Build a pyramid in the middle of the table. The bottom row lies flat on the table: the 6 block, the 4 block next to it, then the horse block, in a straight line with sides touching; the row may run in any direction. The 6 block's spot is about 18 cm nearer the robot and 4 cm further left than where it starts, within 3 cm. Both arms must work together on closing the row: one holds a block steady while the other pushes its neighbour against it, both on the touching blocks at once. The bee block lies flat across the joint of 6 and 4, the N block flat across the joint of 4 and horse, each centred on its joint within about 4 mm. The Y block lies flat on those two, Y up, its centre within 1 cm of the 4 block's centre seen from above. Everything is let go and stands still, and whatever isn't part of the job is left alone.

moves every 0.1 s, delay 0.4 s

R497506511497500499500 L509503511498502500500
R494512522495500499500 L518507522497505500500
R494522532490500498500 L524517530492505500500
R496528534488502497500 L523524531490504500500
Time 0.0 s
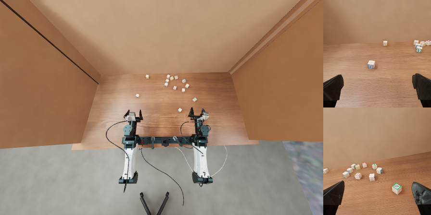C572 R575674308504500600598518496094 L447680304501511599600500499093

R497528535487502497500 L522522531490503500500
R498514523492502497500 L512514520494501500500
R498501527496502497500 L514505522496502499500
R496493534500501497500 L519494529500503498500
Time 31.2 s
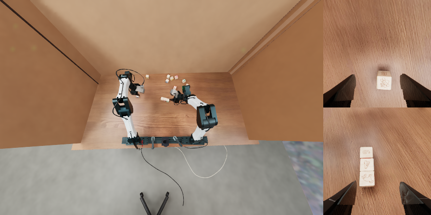C572 R527707348431566531539497592061 L444705358530596501479507403061

R544491495504509500500 L491532499491500503500
R546490495504510500500 L492522498493500503500
R545491493504510500500 L492508499497500503500
R544492491503509500500 L492496501
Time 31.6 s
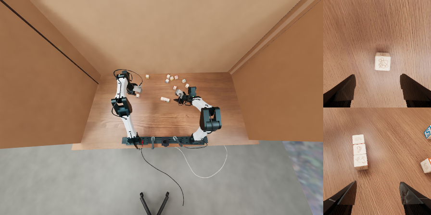C572 R539706347435566538548498588061 L437708359522598499479504402061

R544492491503509499500 L492493501501500503500
R544492491504509499500 L492494500
R544492491504509499500 L492495500
R543490494504509499500 L494497500
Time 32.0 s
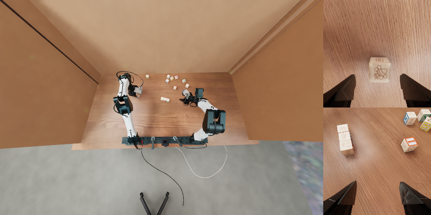C572 R555705347441565547559497580061 L437715359522597493479498402061

R542487497505508499500 L496499499
R542484500506508498500 L497499499
R531483501507505498500 L498499499
R531490501505505498500
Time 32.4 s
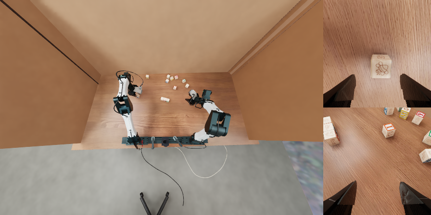C572 R572704346448565555570496571061 L436714359520598493479498402061

R532496499503506499500
R534501498501507499500
R528505498500505500500
R516511498498503501500
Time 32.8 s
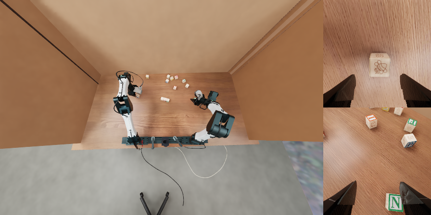C572 R581703346453565560575495566061 L436714359519598493479497402061

R509512499498501501500
R505512499498500501500
R505510499498500500500
R505508500499500500500
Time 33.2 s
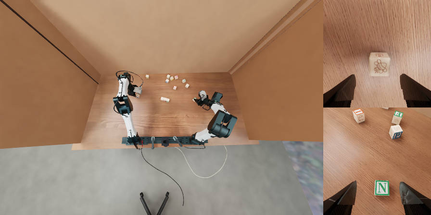C572 R590706345457566561580497560061 L435714359519598493479497402061

R506506500499500500500
R506507500
R506507499499500500500
R506506499
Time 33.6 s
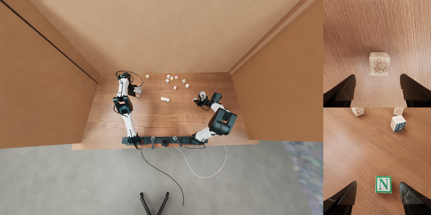C572 R590710345456567559580500560061 L435714359519598493479497402061

R506502500
R506500500
R506498500
R506498500
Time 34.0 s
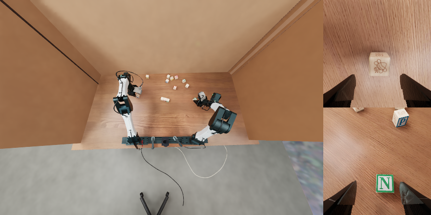C572 R590713345455568557580503560061 L435714359519598493479497402061

R506498500
R506498500
R504499500
R502499500
hold
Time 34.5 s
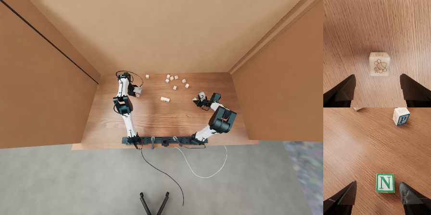C572 R590713345455569557580503560061 L435714359519598493479497402061

hold
hold
hold
R499506504500501500500
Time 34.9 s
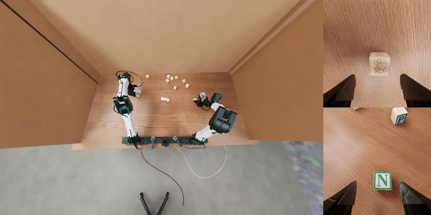C572 R591713345455569557580502560061 L435714359519598493479497402061

R500513508
R497522507499502501500
R494526506497502502500
R493523503496502502500
R490522500495502502500
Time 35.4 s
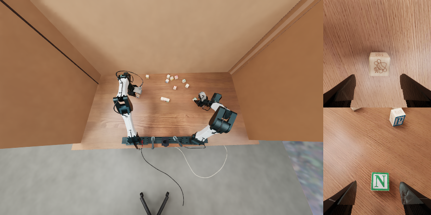C572 R592714346456567559580499560061 L435714359519598493479497402061

R492515498496501501489
R494512496496501501489
R495510495496501501494
R495510495496501501500
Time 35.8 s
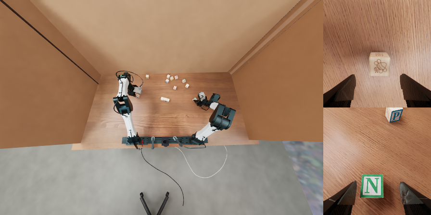C572 R592719349457566561581499559061 L435714359519598493479497402061

R495509495496501501500
R495508495496501501500
R495507495496501500489
R496506495497501500489
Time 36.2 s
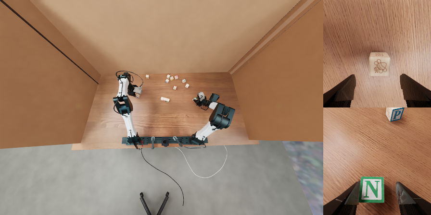C572 R592720349456566561581499559050 L435714359519598493479497402061

R498505496498501500495
R499503497
hold
hold
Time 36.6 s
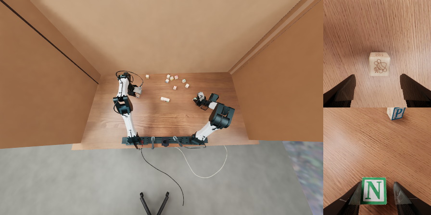C572 R591721349456568559581501558040 L435714359519598493479497402061

R500499501500500500476
R500499501500500500476
R500499501500500500488
R500499501500500500488
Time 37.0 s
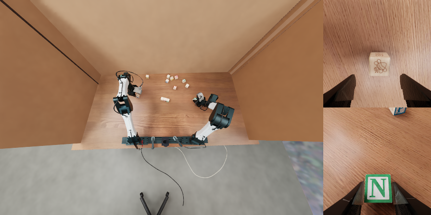C572 R591722348457568559582502558035 L435714359519598493479497402061

R500499501500500500488
R501482505505500498490
R503465509509499496490
R489460507510496496490
R475459505510492496490
R465468500507490498490
R461480496504490499490
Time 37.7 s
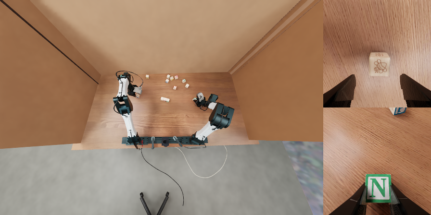C572 R591721348457568560582501558029 L435714359519598493479497402061

R460485494503490500490
R461486494502490500490
R461485495502490500490
R460484495503490500490
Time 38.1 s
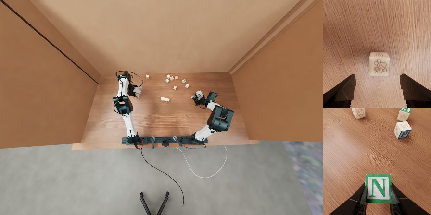C572 R579712350453565560575494566029 L435714359519598493479497402061

R462485495502490500490
R463482498503491500490
R463478502505491499490
R462473507507490499490
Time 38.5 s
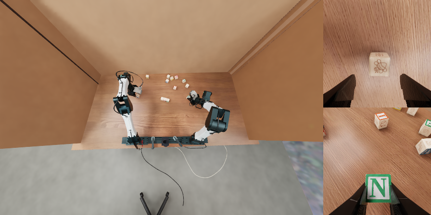C572 R567711349446565554567494574029 L435714359519598493479497402061

R461475506506490500490
R461477506505490500490
R462480504504491500490
R461484503503491500490
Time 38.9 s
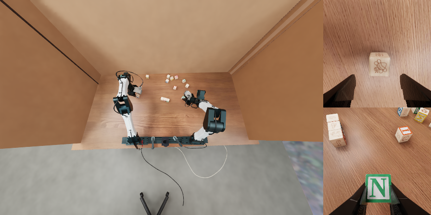C572 R551709347439565546556494583029 L435714359519598493479497402061

R461487503502491500490
R461490503501491500490
R465495502500492500490
R470499502499493500490
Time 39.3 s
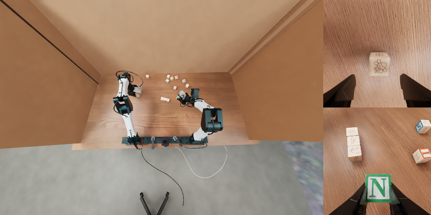C572 R539707346434564540547493588029 L435714359519598493479497402061

R475500502499495500490
R480498504500496500490
R484496504
R490498506500499500490
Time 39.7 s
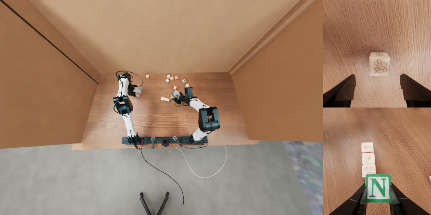C572 R526707345431565531536494593029 L435714359519598493479497402061

R494501507
R496503508499500500490
R496503507
R496501507500500500490
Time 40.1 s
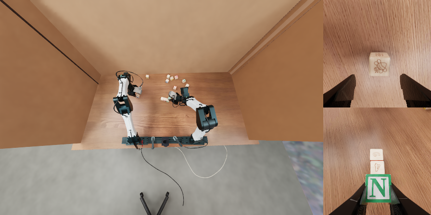C572 R520709344430566527532496595029 L435714359519598493479497402061

R496501507
R496499508501500500490
R497496509
R498493509
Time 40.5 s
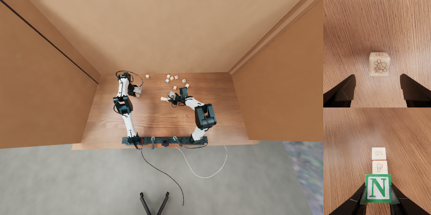C572 R519711343430567525532499595029 L435714359519598493479497402061

R498492509
R498493508
R499493508
R499495506
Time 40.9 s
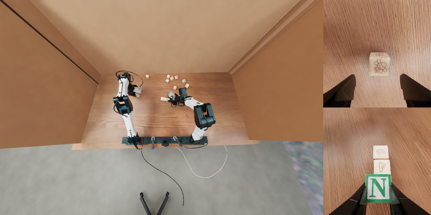C572 R519713343430568524532500595029 L435714359519598493479497402061

R500498503
hold
hold
hold
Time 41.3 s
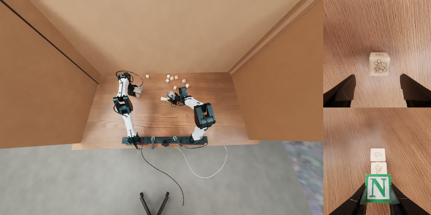C572 R518711345430567525532498595029 L435714359519598493479497402061

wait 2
R497500502 L500507498501502499500
R493501503499499500490 L500513497501504499500
R491501503 L502519494500504499500
R490502502498499500490 L504519494500504499500
R492502501 L505516495499503499500
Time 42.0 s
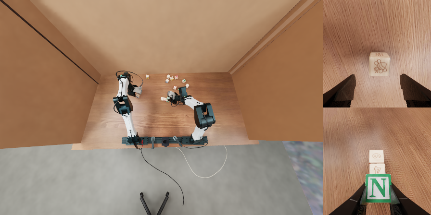C572 R518711346430567525532498595029 L435714359519598493479497402061

R495501500 L505508496
R497501499 L505507497
R498501499 L505510497
R498500499 L505510497
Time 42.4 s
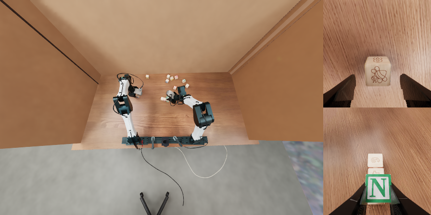C572 R515712347430567524531499595029 L435720358520598493476498403061

R498500499 L504507497
R498500499 L504505497
L504504497
L504504497
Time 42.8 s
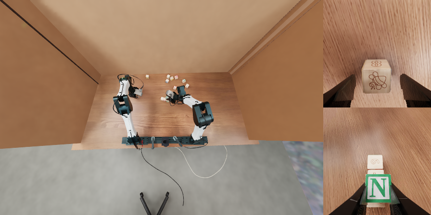C572 R515712347430567524531499595029 L436721358520598493476498403061

R500504499499500500490 L503504497
R500506499498500500490 L503503498
R500507499 L503502499
R500504499 L502501499
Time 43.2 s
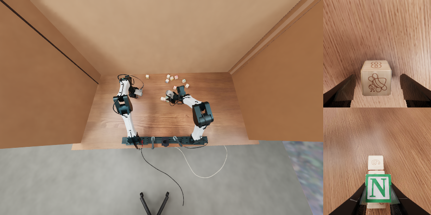C572 R515712347430567523531500595029 L436722357520598493476498403061

L502501499
L502500500
L502499501
L502499501
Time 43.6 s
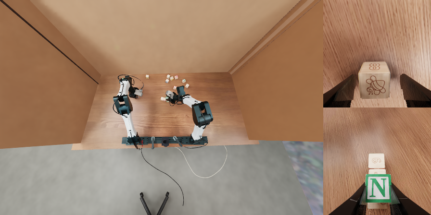C572 R515714347430568522531501595029 L436723357520598493476498403061

hold
hold
hold
hold
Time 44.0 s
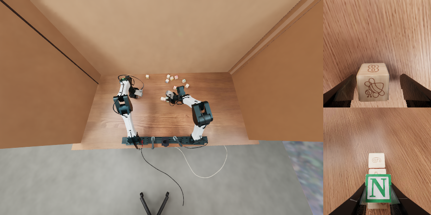C572 R515714347430568522531501595029 L436723357520598492475497403061

R499500499500500500534 L498492502501499501500
R499500499499500500534 L496485503501498501500
R500500499499500500520 L498489505502497501500
L500495507502497501500
L501502505502497501500
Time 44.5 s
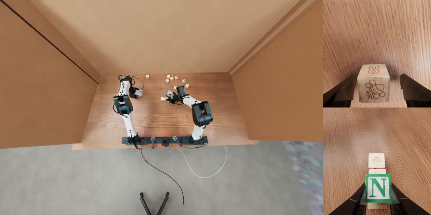C572 R515714347430568522531501595041 L436723357520598492475497403061

L501507504501497501500
R500486503502500500500 L501507500499497500488
R500471507504500501500 L500505497498497500488
R500456512507500502500 L500505497498498500494
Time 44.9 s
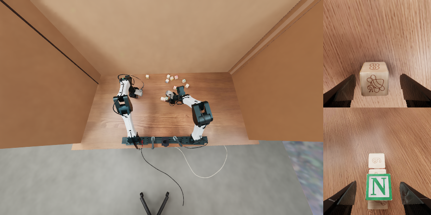C572 R515714347430568522531501595061 L436721358520598494475499403061

R500454514509500503500 L500505497498498500500
R504450519510503503500 L500504497
R509450522507506502500 L500504497498498500500
R512454522506508502500 L500504498
